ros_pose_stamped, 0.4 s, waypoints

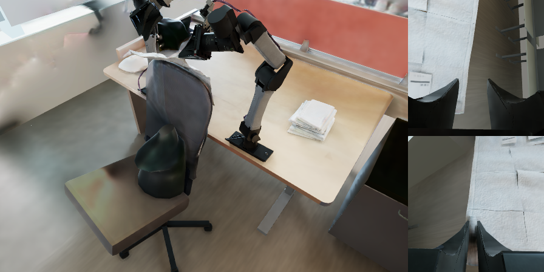R -189 -97 498, -16 95 -27, 78 -5 -62, 9. L -169 116 494, -45 -83 -31, -59 2 81, 35. Camera -783 -674 965, 53 44 -73, 63 -78 -1
right_pose: {position: {x: -0.1892, y: -0.0971, z: 0.4978}, orientation: {x: -0.695, y: -0.393, z: -0.206, w: 0.566}}
right_gripper: {position: 0.0086}
left_pose: {position: {x: -0.1694, y: 0.1158, z: 0.4945}, orientation: {x: 0.702, y: -0.406, z: 0.016, w: 0.585}}
left_gripper: {position: 0.0347}

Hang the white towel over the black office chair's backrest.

right_pose: {position: {x: -0.2495, y: -0.0893, z: 0.4088}, orientation: {x: -0.636, y: -0.516, z: -0.361, w: 0.447}}
right_gripper: {position: 0.0000}
left_pose: {position: {x: -0.1452, y: 0.1215, z: 0.5103}, orientation: {x: 0.708, y: -0.392, z: 0.029, w: 0.587}}
left_gripper: {position: 0.0352}
